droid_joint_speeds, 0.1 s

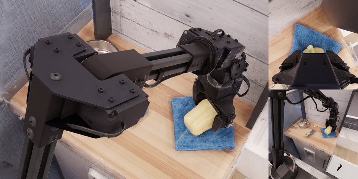R joints -12 26 7 1 57 18, 357 -81 37, 1 -1 -100, -50 -86 1, 51. Camera 5 -166 595, 46 32 -83, 57 -82 0

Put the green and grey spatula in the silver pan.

[0.00, -0.05, -0.10, 0.00, 0.15, 0.00, 0.00]
